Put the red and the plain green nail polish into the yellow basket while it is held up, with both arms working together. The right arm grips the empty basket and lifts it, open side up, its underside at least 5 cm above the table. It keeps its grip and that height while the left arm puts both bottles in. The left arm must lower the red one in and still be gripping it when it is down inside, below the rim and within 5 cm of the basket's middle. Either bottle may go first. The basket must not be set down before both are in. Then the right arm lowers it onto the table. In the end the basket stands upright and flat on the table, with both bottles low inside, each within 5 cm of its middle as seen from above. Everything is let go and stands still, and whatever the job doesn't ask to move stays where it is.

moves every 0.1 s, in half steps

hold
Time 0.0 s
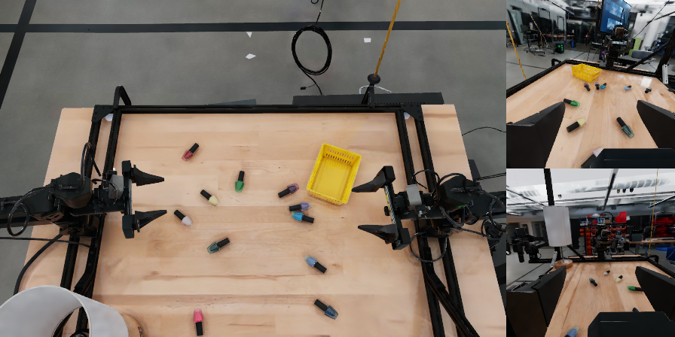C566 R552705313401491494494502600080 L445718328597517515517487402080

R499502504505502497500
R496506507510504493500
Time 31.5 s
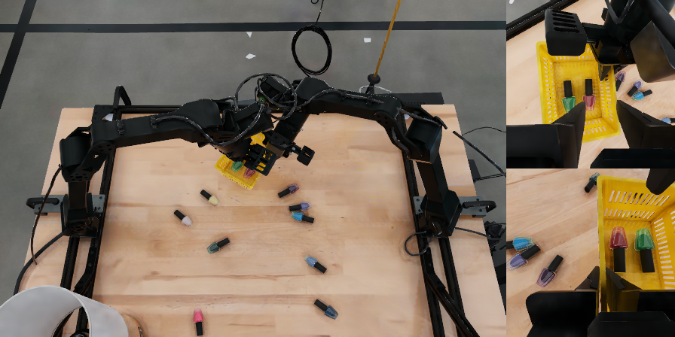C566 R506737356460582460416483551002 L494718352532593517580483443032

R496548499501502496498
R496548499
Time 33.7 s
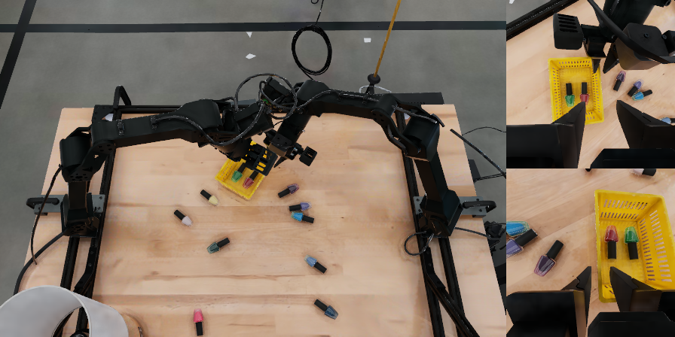C566 R510742360462584462416486553020 L494718352532593517580483443032

R510448509
R507464506
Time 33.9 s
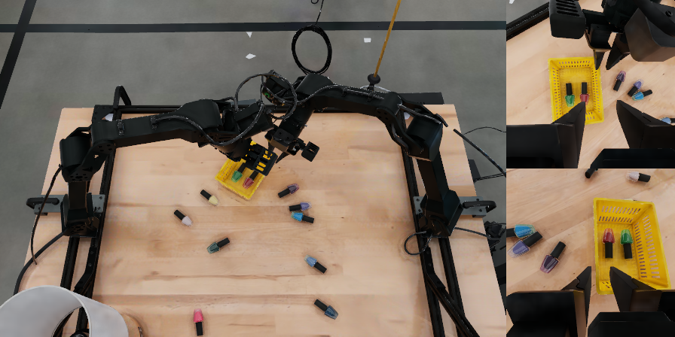C566 R511737361462584462416486553020 L494718352532593517580483443032

R502488501
hold
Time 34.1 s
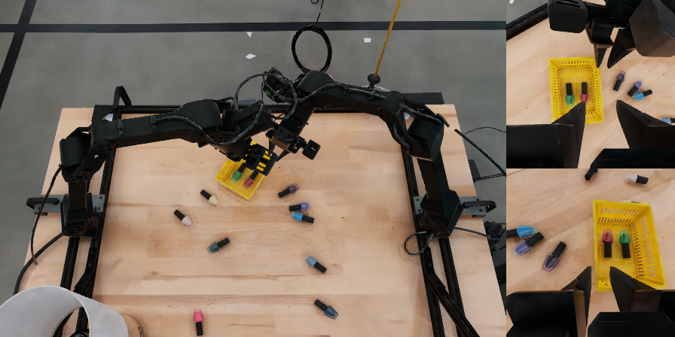C566 R511737361461584462416485553020 L494718352532593517580483443032

hold
hold
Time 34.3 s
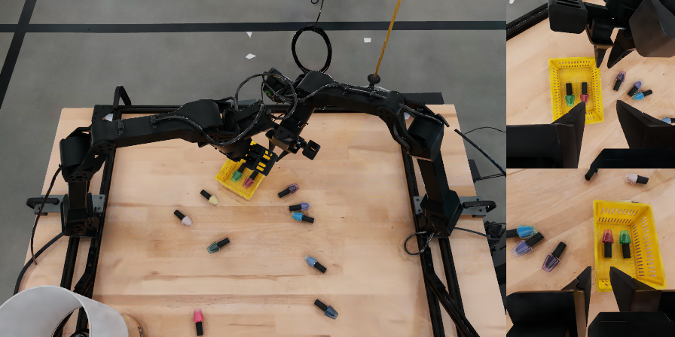C566 R511737361462584462416485552020 L494718352532593517580483443032

hold
hold
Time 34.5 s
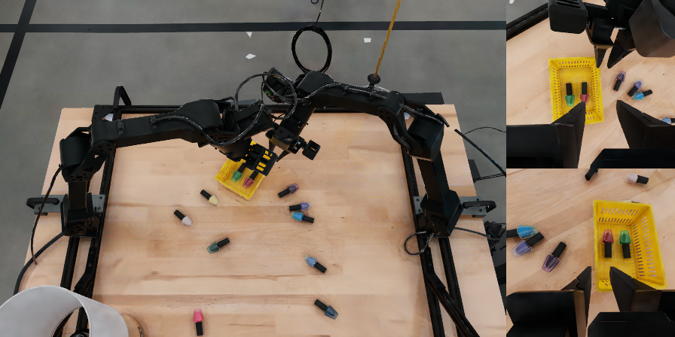C566 R511737361462584462416485552020 L494718352532593517580483443032

hold
hold
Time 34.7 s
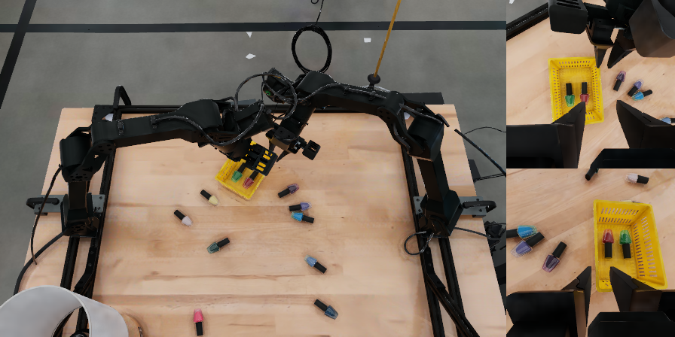C566 R511737361462584462416486552020 L494718352532593517580483443032

hold
hold
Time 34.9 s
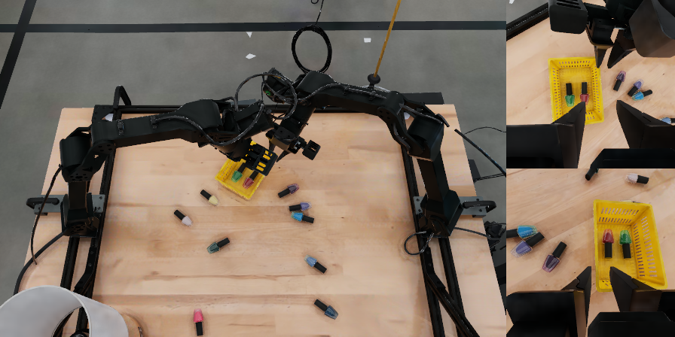C566 R511737361462584462416486552020 L494718352532593517580483443032

hold
hold
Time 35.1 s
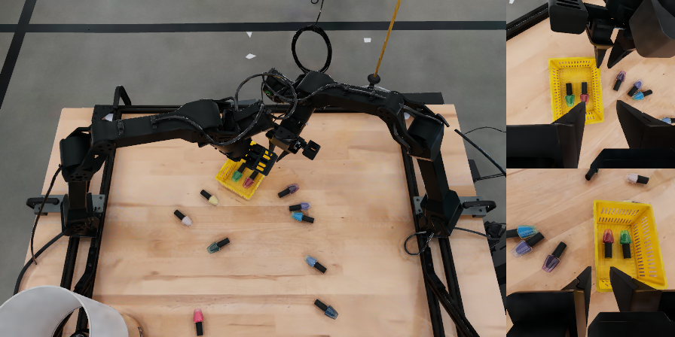C566 R511737361462584462416485552020 L494718352532593517580483443032

hold
hold
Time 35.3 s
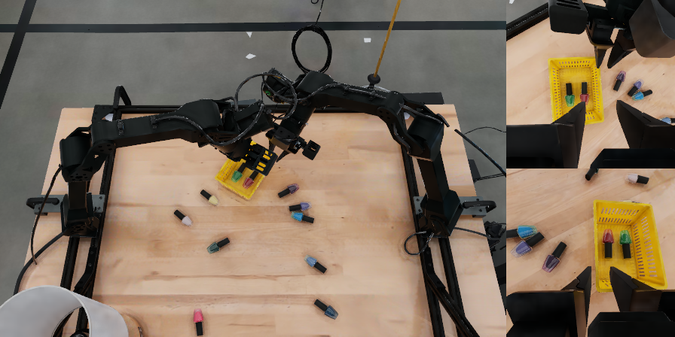C566 R511737361462584462416485552020 L494718352532593517580483443032

done
